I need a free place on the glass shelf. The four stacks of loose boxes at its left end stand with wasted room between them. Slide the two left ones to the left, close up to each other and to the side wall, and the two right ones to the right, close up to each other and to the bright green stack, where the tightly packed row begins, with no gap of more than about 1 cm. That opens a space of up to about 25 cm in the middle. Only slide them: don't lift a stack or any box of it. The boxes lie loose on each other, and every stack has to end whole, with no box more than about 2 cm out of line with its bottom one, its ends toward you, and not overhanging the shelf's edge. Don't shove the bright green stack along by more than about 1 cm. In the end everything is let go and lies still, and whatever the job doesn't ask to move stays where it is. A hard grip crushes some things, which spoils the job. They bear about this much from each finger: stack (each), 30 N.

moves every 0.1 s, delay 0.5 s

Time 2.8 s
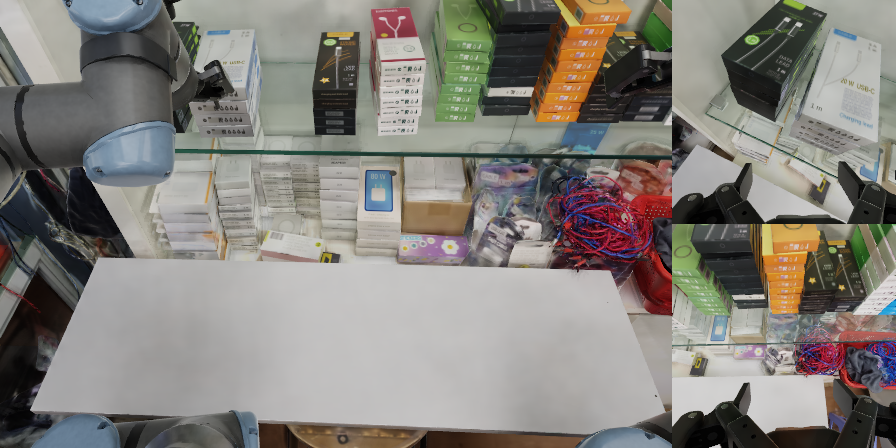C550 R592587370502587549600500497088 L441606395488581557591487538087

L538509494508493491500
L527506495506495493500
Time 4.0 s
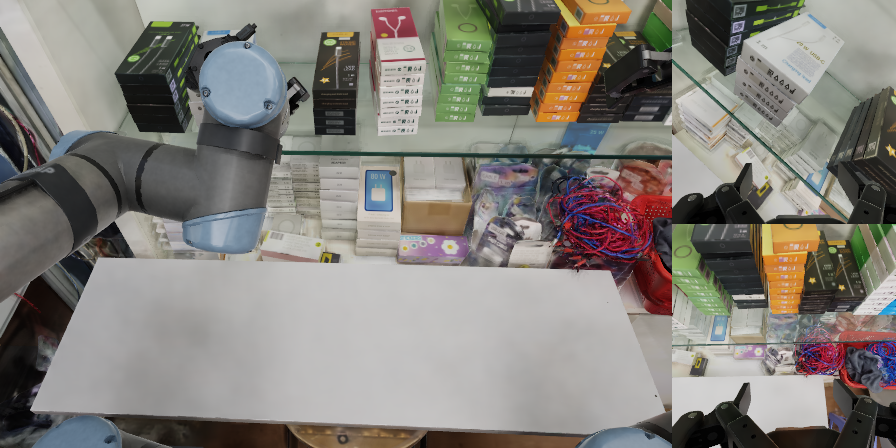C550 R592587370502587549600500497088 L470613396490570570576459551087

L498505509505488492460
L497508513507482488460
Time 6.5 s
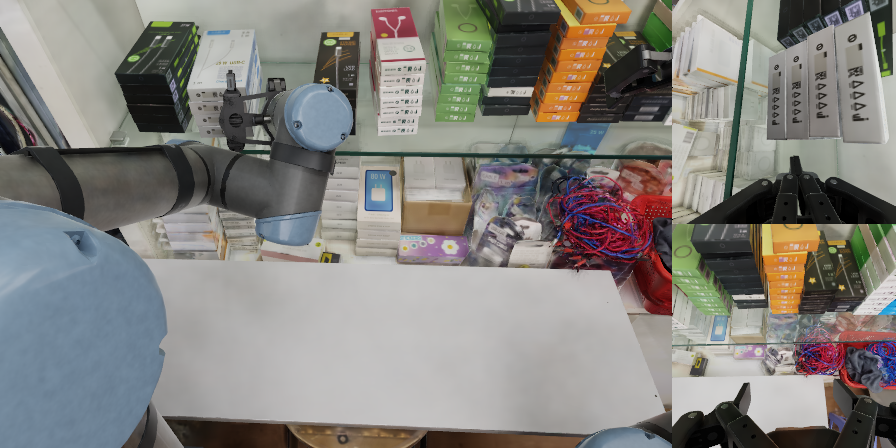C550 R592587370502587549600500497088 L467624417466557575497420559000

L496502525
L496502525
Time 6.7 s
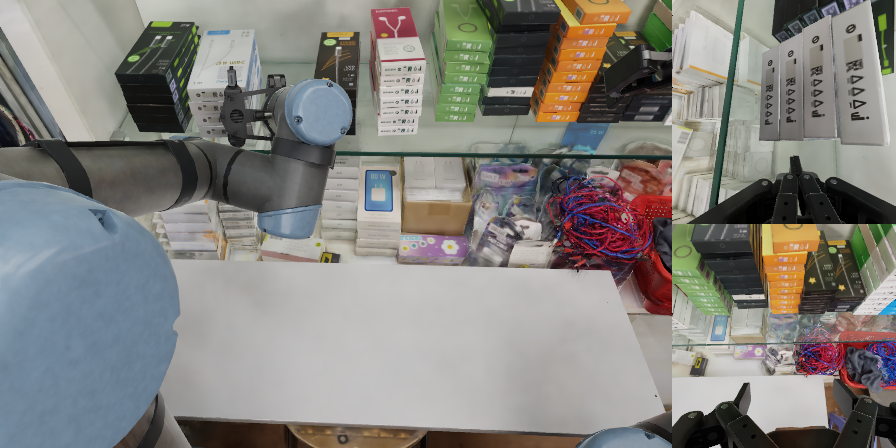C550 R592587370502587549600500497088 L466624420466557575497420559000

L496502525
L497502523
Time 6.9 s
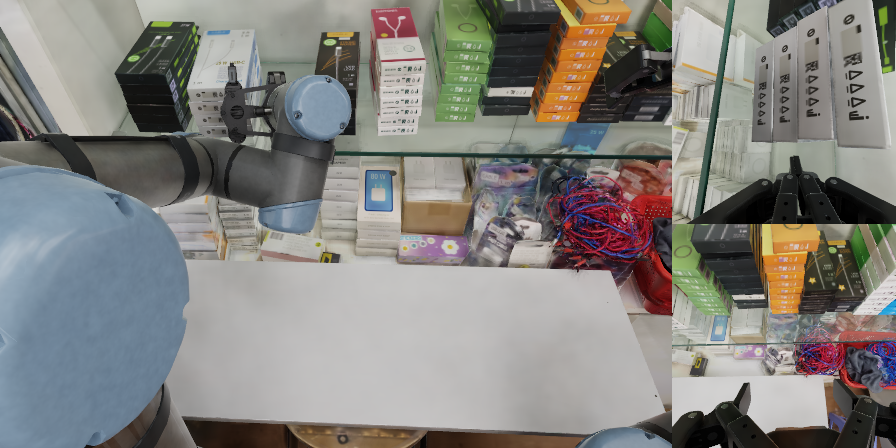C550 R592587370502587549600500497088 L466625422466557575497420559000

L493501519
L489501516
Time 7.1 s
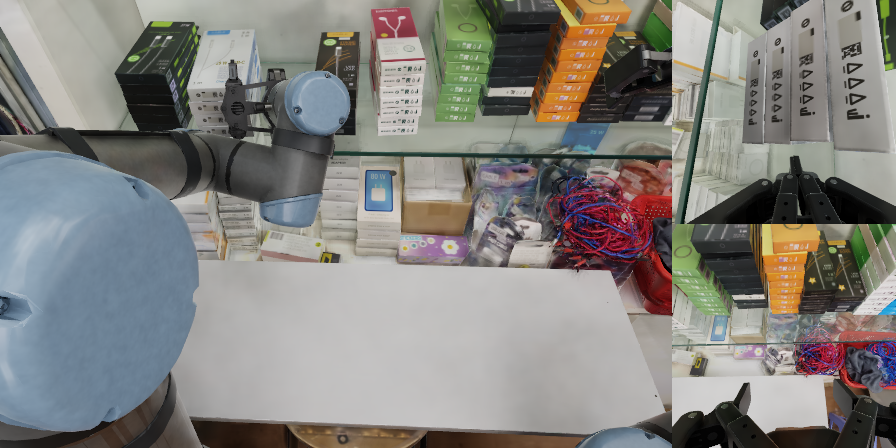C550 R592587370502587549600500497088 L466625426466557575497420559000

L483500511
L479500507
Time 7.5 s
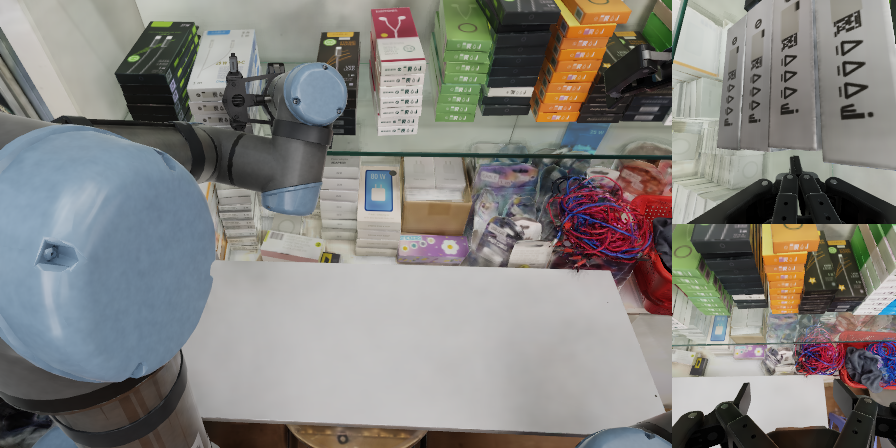C550 R592587370502587549600500497088 L465626431466557575497420559000

L476498499
L478498499
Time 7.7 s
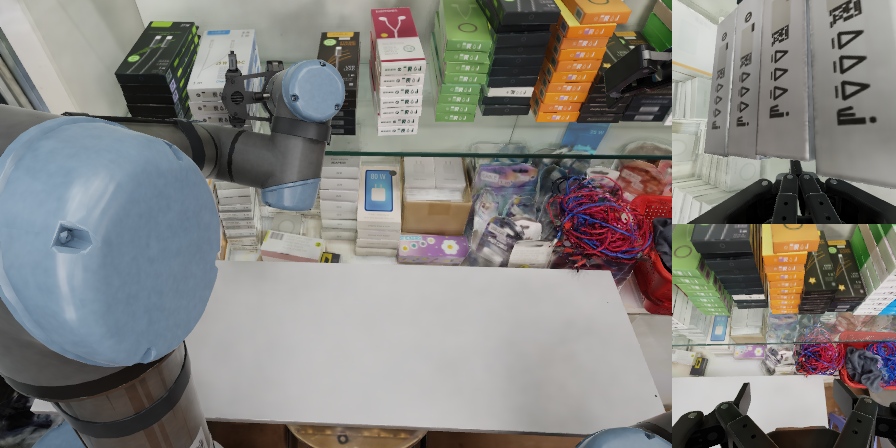C550 R592587370502587549600500497088 L464626433466557575497420559000

L480498499
L482498499
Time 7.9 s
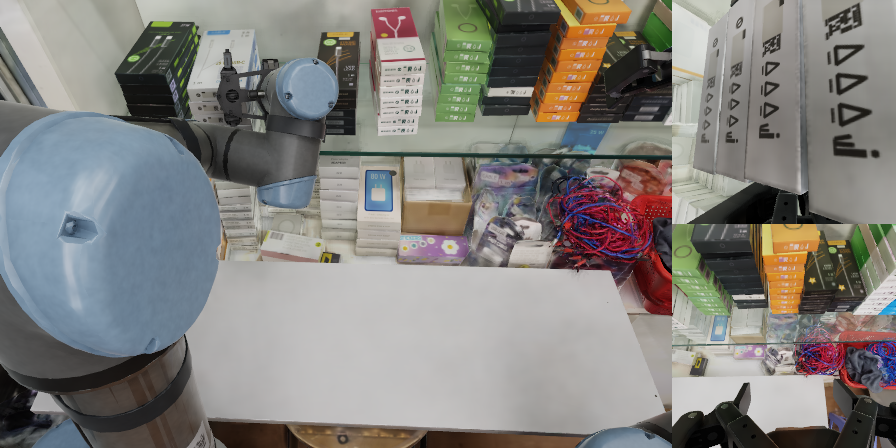C550 R592587370502587549600500497088 L462626434466556575497419559000

L483498499
L484498499
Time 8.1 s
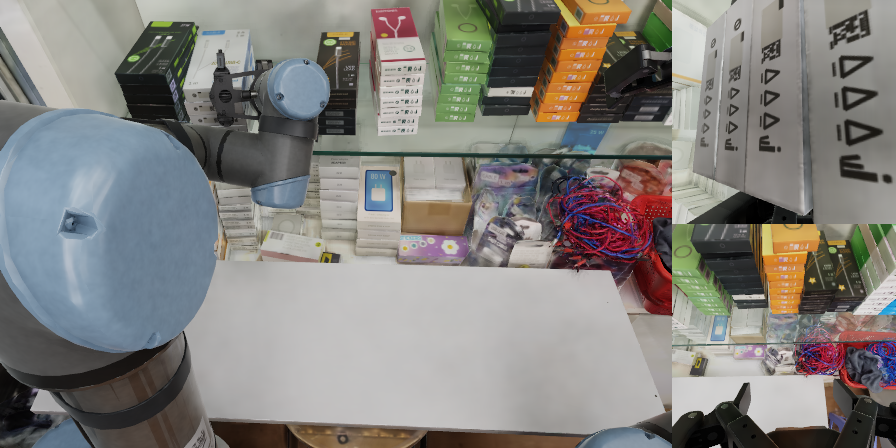C550 R592587370502587549600500497088 L459626434466557575498420560000

L485498499500500501500
L487498500
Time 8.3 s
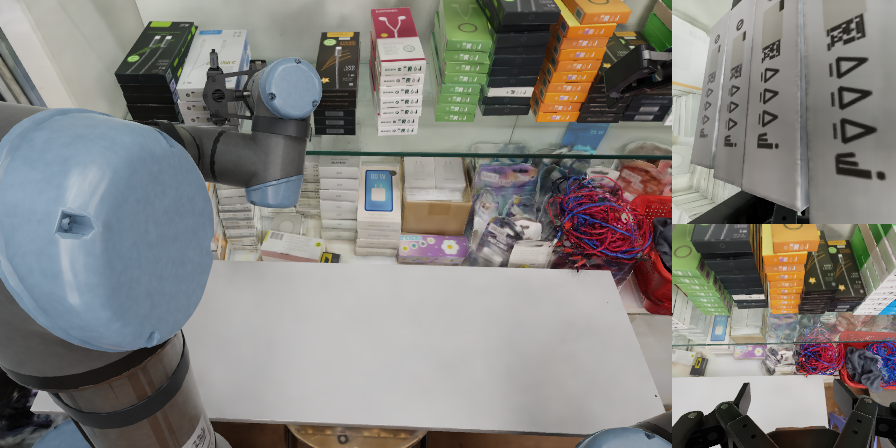C550 R592587370502587549600500497088 L456626434466557575498420560000

L488498500
L489498500
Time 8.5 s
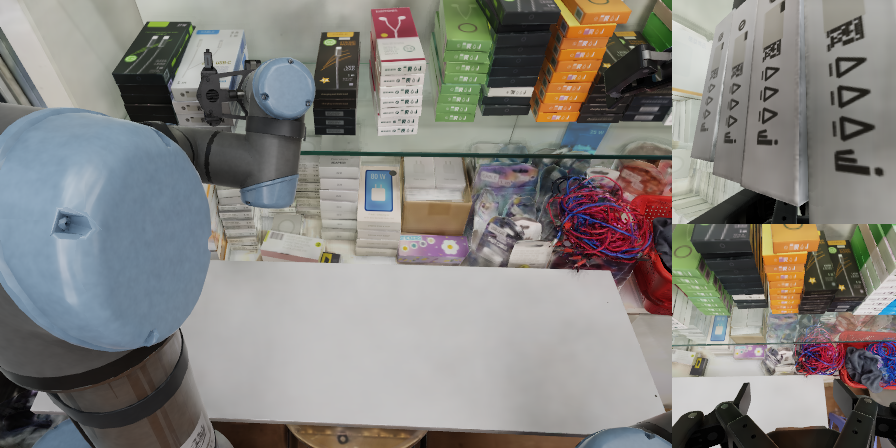C550 R592587370502587549600500497088 L454626434466557575498420560000

L490498500
L491498499
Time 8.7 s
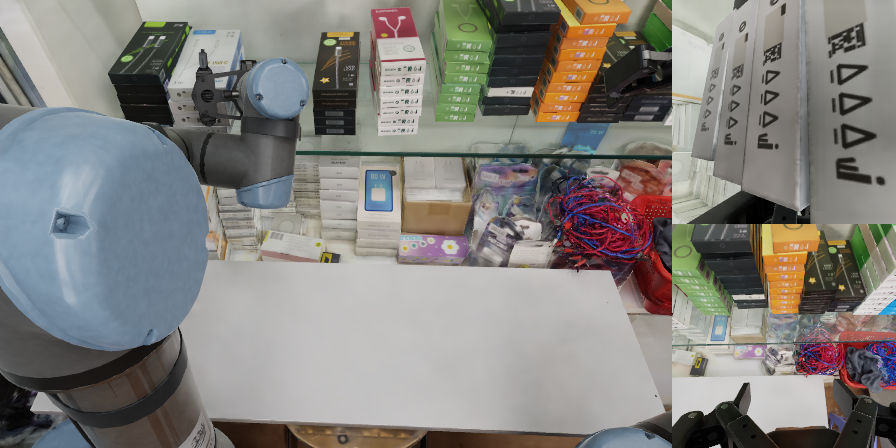C550 R592587370502587549600500497088 L453626434466557575498420560000

L491498499
L492498499
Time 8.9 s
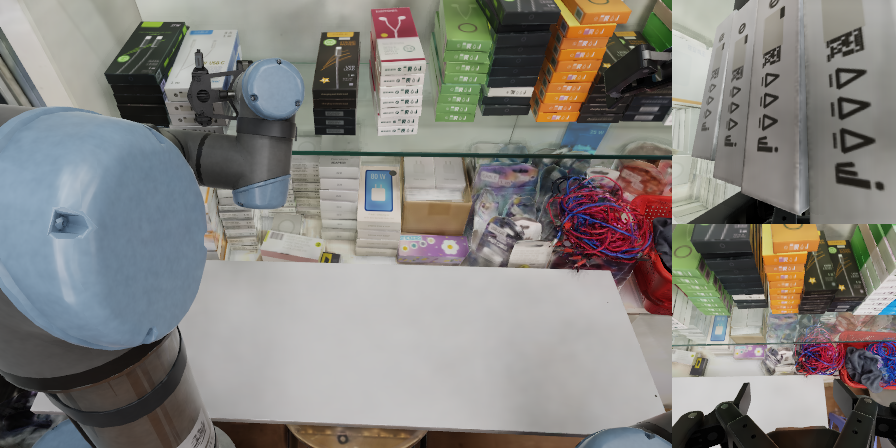C550 R592587370502587549600500497088 L451626434466557575498420560000

L493498500
L494498500
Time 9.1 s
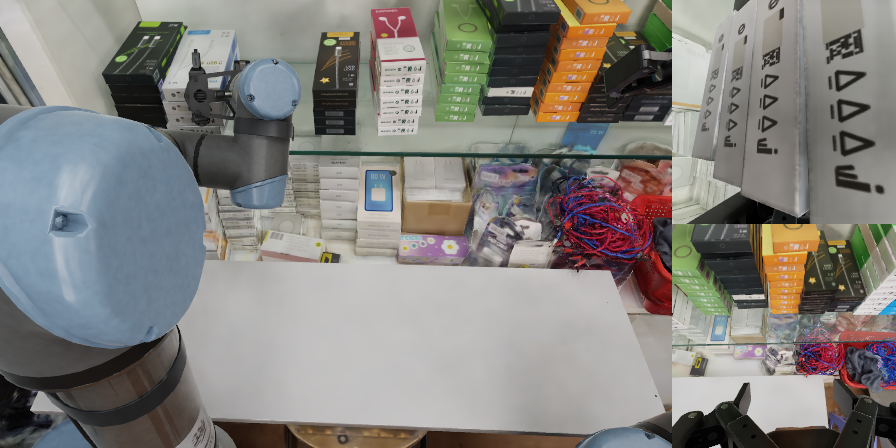C550 R592587370502587549600500497088 L450626434465557575499420560000

L494498500500500501500
L494498500
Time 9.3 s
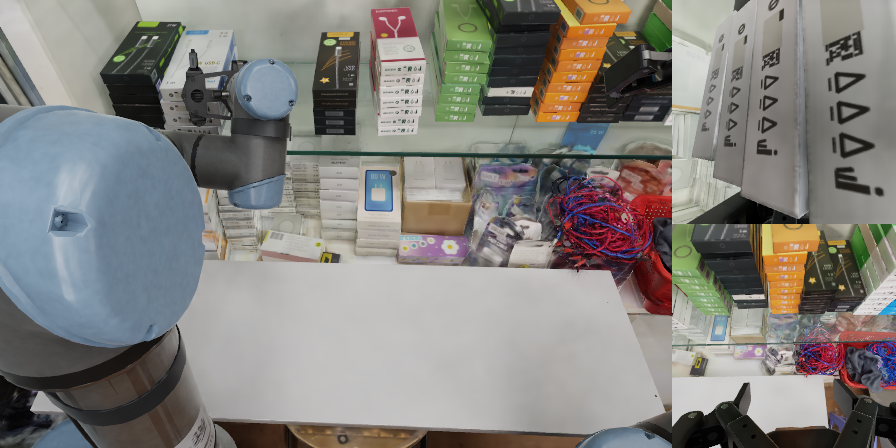C550 R592587370502587549600500497088 L449626434465557575499420560000

L494498500
L494498500
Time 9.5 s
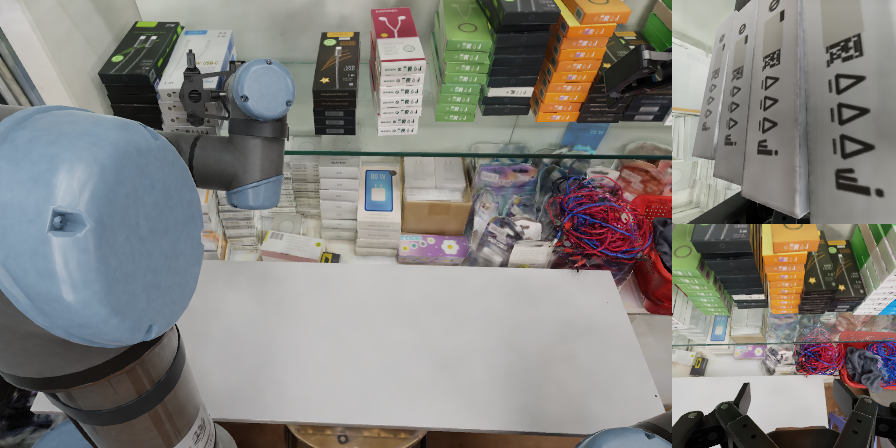C550 R592587370502587549600500497088 L448626434465557575499420560000

L494498500
L495498500
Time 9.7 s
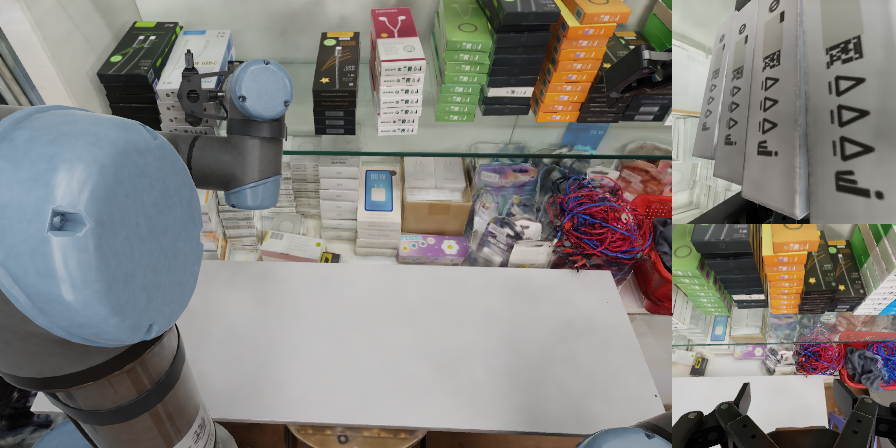C550 R592587370502587549600500497088 L447626434465557575499420560000

L495498500
L495498500
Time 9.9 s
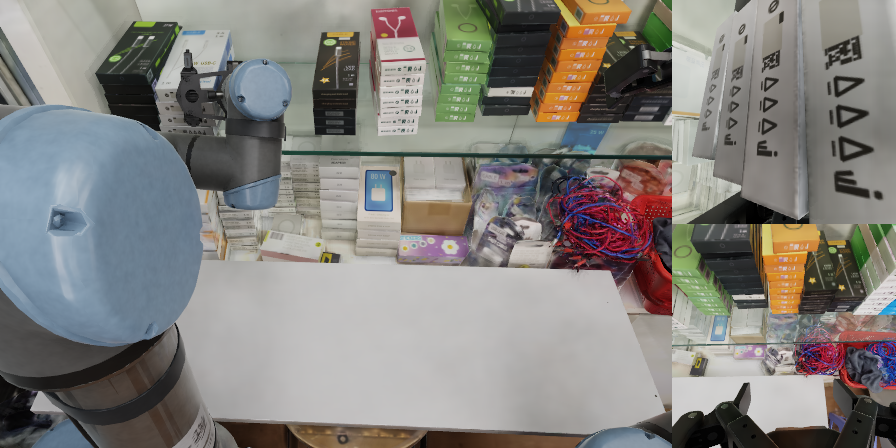C550 R592587370502587549600500497088 L447626434465557575499420560000

L494498499
L495498499
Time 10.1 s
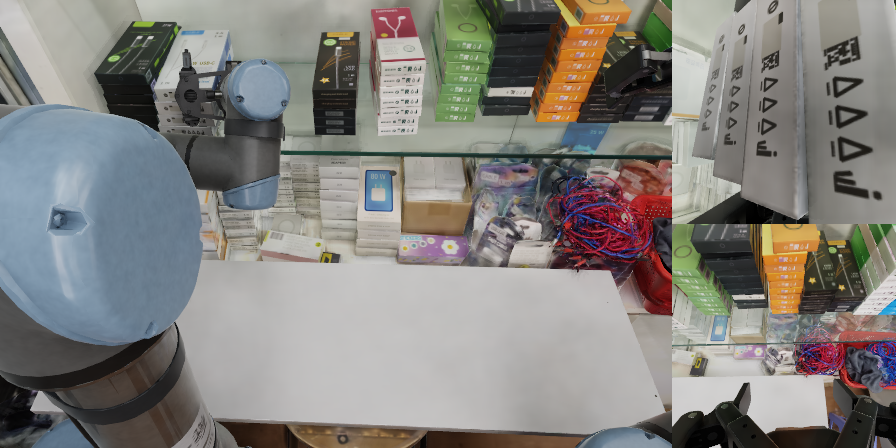C550 R592587370502587549600500497088 L446626434465557575499420560000

L496498500
L497498500
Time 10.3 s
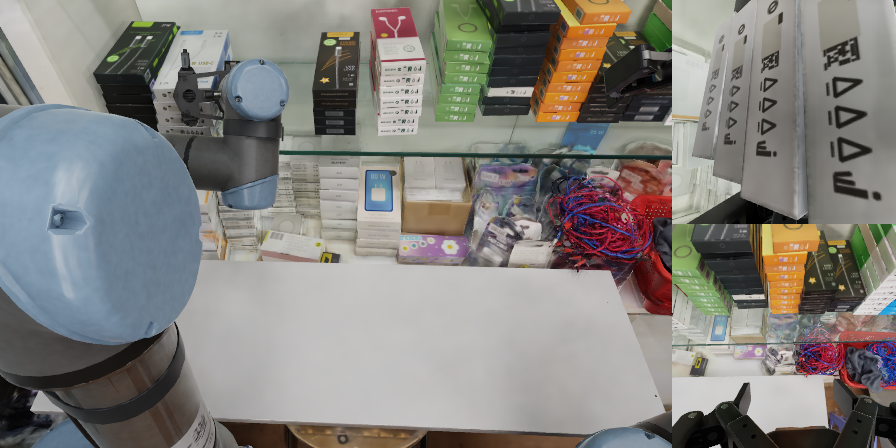C550 R592587370502587549600500497088 L446626434465557575500420560000

L498498500
L498498500
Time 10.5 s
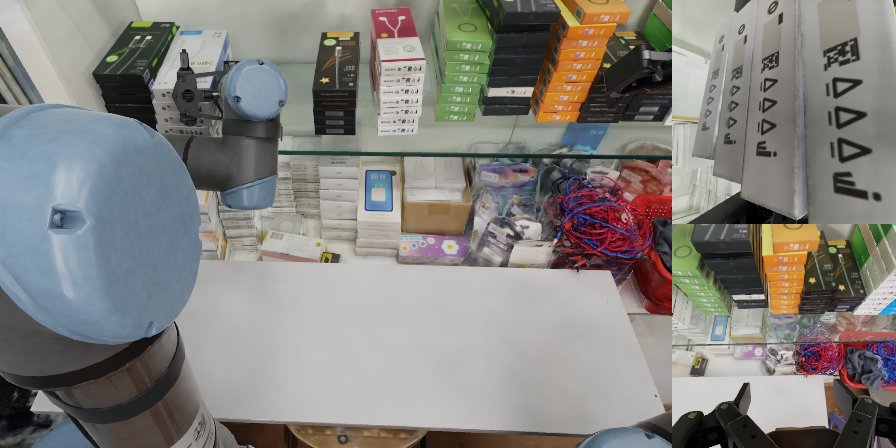C550 R592587370502587549600500497088 L445626434465557575500420560000

L498498500
L498498500
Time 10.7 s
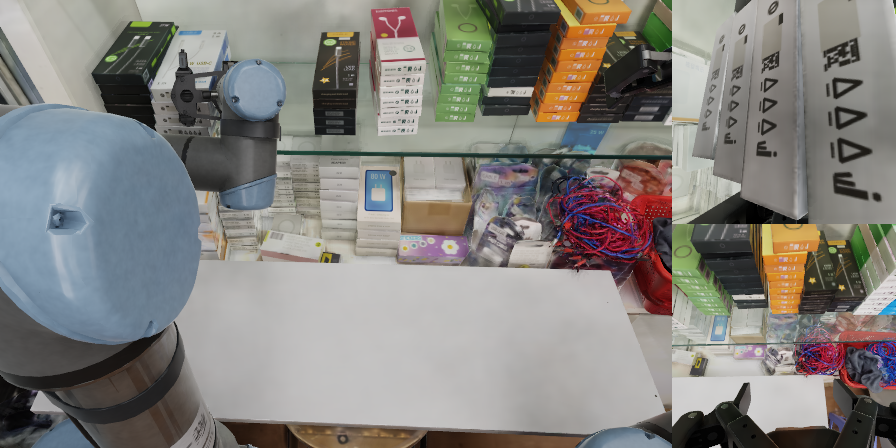C550 R592587370502587549600500497088 L445626434465557575500420560000

L498498500
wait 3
L504499497500501499500
L510498494501502497500
L515498491501503495500
L519498488501504494500
L519498489501504494500
L519498489501504494500
L520498488501505493500
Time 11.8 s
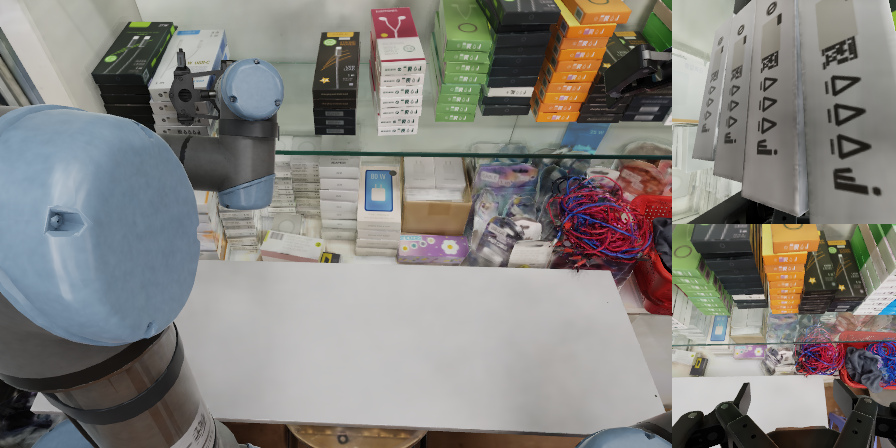C550 R592587370502587549600500497088 L445626433465557575500420560000

L521498488501505493500
L522498487501505493500
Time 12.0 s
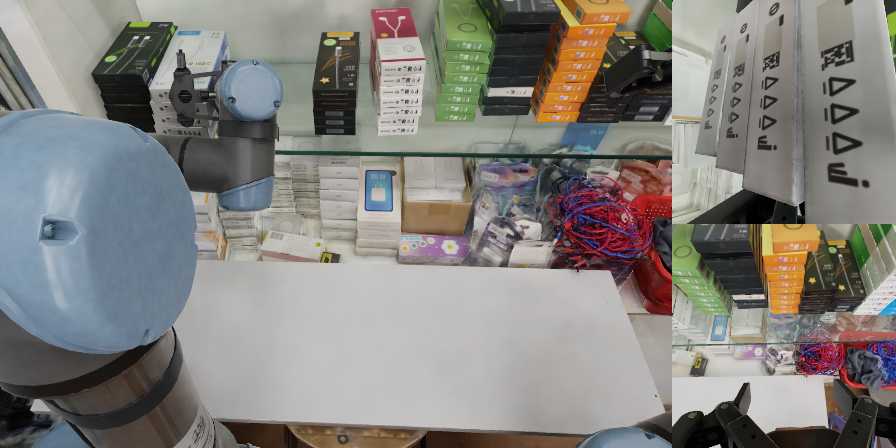C550 R592587370502587549600500497088 L445626433466557575499420560000

L520498489501504494500
L521499493501505493500
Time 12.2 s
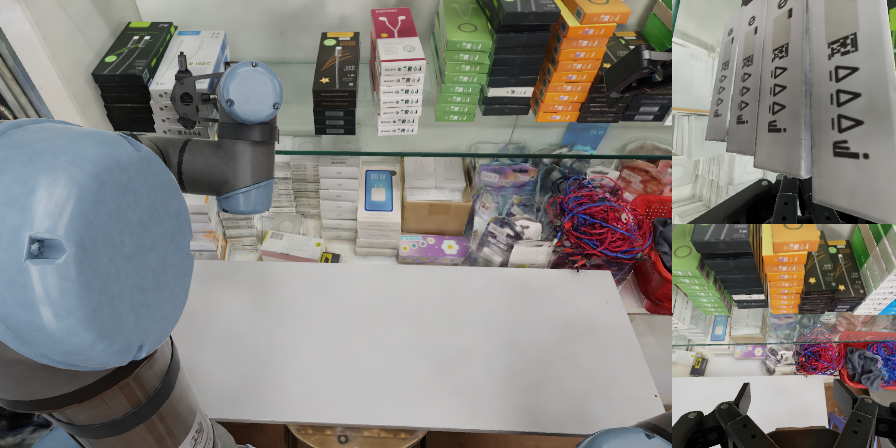C550 R592587370502587549600500497088 L448625431470557576498420560000

L522499496501506492500
L524500500501506490500
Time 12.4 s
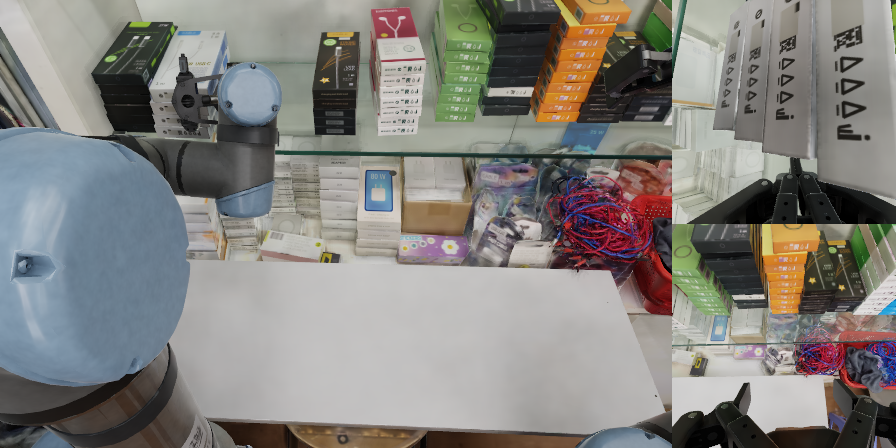C550 R592587370502587549600500497088 L450625430473558577497419559000

L526499501501507489500
L521500502501505491500
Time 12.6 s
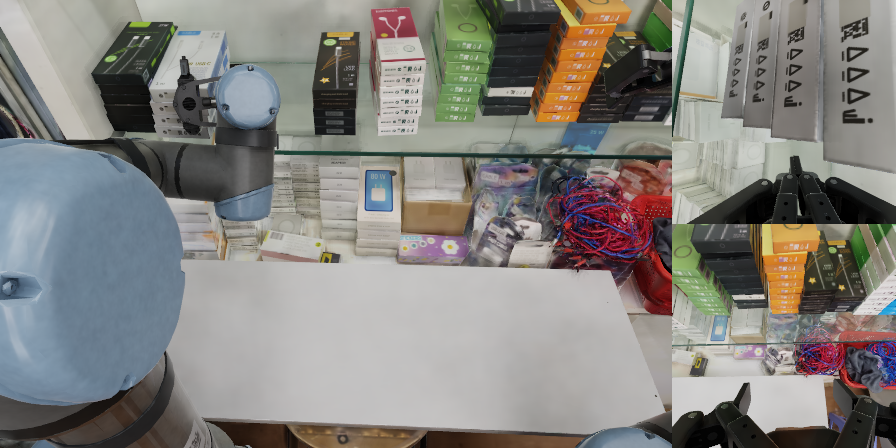C550 R592587370502587549600500497088 L453625428476558578495419559000

L521499502501506491500
L521500503501506491500
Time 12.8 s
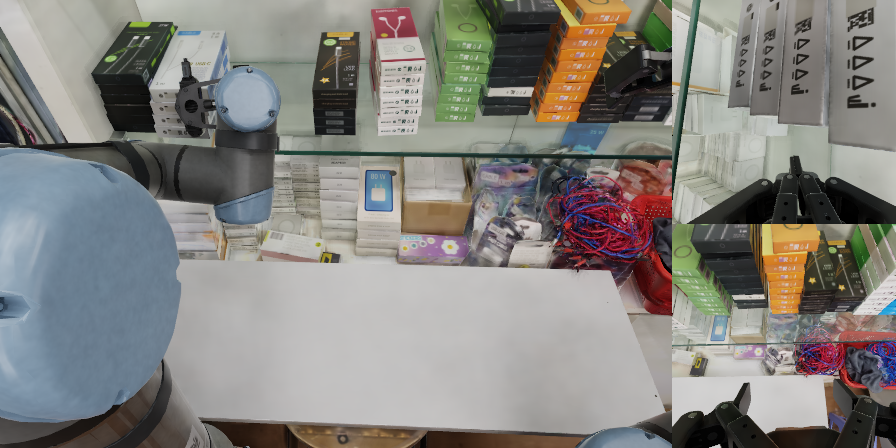C550 R592587370502587549600500497088 L454625427478558578495419559000

L523500503501506490500
L524500503501507490500
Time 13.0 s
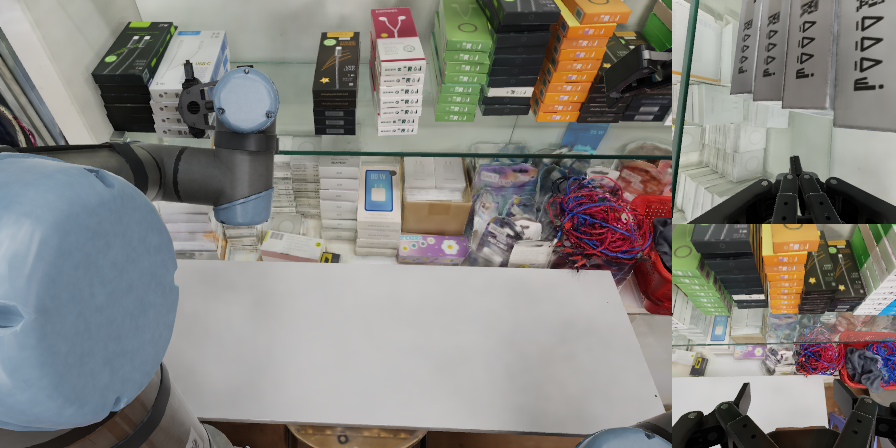C550 R592587370502587549600500497088 L457625427482559579493419559000

L520500503501505492500
L520500503501506491500
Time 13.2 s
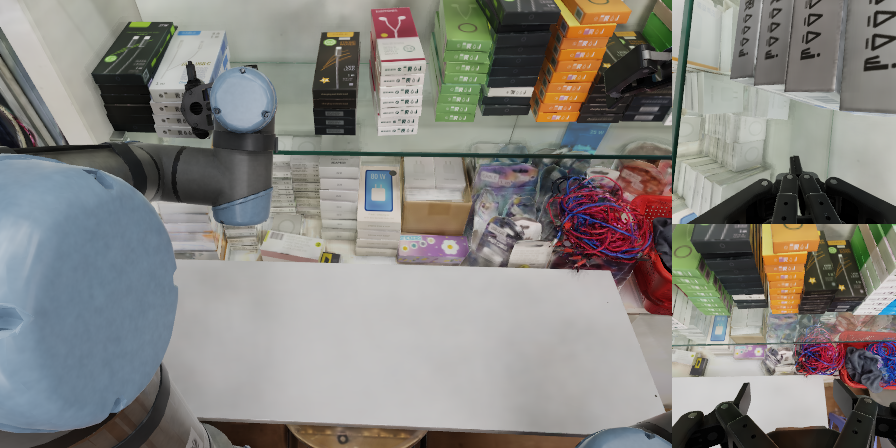C550 R592587370502587549600500497088 L460625427487559580491419558000

L521501503501506491500
L523501503501506490500
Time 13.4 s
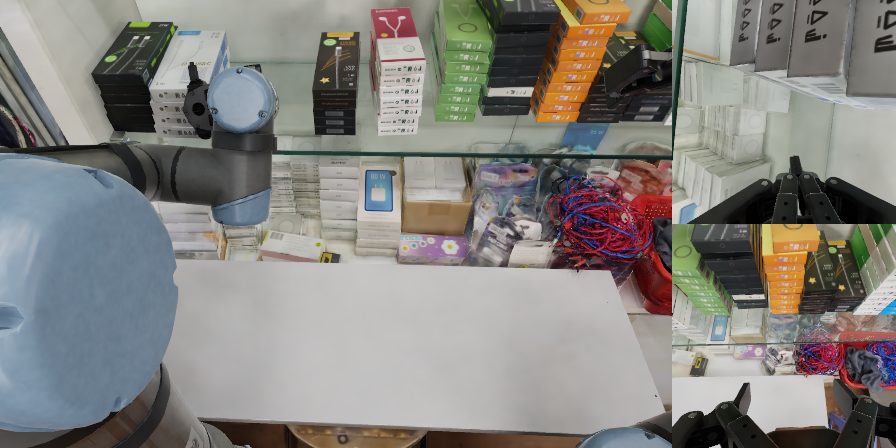C550 R592587370502587549600500497088 L462625428490559580490419558000

L525501503501507490500
L520501503501506491500
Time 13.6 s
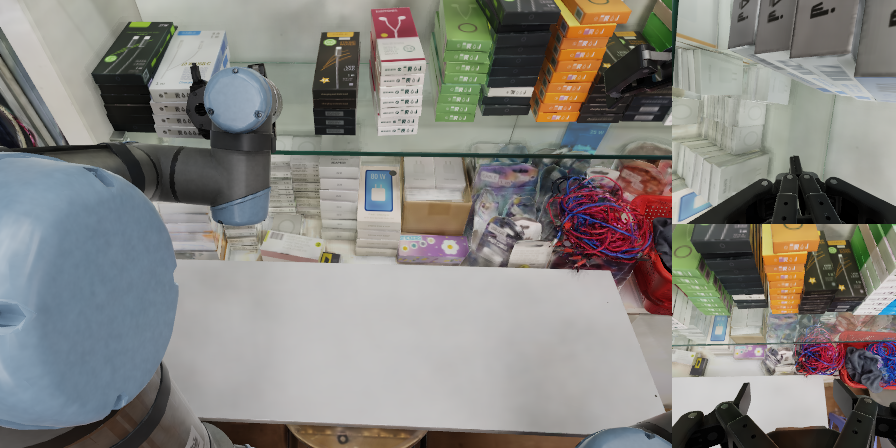C550 R592587370502587549600500497088 L466624428496559581488419558000

L521501503501506491500
L521501503501506491500
